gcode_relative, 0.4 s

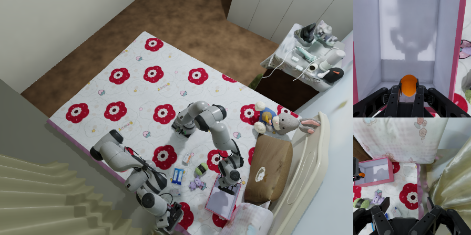R 352 -359 432, 48 0 -88, -1 -100 -1, 90. L 545 66 103, 10 -2 -99, -97 -21 -9, 32. Camera 296 -279 1729, -24 32 -91, 80 60 0

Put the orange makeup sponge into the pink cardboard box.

T2 G91 G1 X1.6 Y-0.5 Z-20.3 A0.0 B0.2 C0.1 S0.1
